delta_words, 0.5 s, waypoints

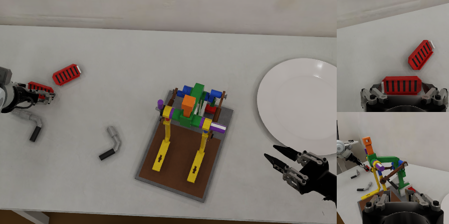R 238 871 300, -67 37 64, 73 17 67, 34. L -383 1075 566, 18 83 53, 95 0 -32, 89. Camera 1092, 0 91 42, 100 0 0

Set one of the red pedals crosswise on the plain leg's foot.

R right 0 tipaway 0 open 1 L left 1 down 1 tipaway 0 close 40
